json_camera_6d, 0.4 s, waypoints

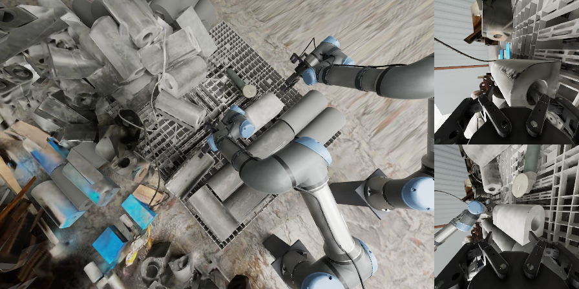R 346 -287 1112, -65 64 41, 42 -14 90, 87. L -81 65 1107, -61 77 20, 23 -7 97, 88. Camera 1204, 1 -22 -97
{"right": {"position": [0.346, -0.287, 1.112], "rotation": [-0.629, -0.758, 0.173, 0.420, -0.144, 0.896], "gripper": 0.087}, "left": {"position": [-0.081, 0.065, 1.107], "rotation": [-0.759, -0.636, 0.136, 0.234, -0.071, 0.970], "gripper": 0.088}}

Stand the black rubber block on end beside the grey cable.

{"right": {"position": [0.346, -0.288, 1.112], "rotation": [-0.629, -0.757, 0.174, 0.420, -0.143, 0.896], "gripper": 0.088}, "left": {"position": [-0.088, 0.074, 1.108], "rotation": [-0.759, -0.636, 0.138, 0.235, -0.069, 0.970], "gripper": 0.088}}
